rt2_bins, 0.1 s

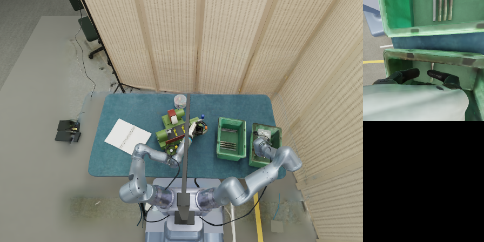R 374 -465 183, -29 6 -96, 94 -17 -29, 14, tips 0 106 102, -20 122 130, -26 79 87, -42 75 79, -59 69 78. L 441 -129 235, 16 -99 0, 99 16 0, 22, tips 2 93 115, 21 117 144, 30 69 105, 44 68 91, 58 62 77. Camera -152 -7 1407, 48 3 -88, 3 -100 -2

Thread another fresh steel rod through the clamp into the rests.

0 125 119 128 129 130 127 200 128 128 128 128 128 128 128 128 128 128 128 128 128 128 128 128 128 128 128 128 128 255 128 128 128 128 128 128 128 128 128 128 128 128 128 128 128
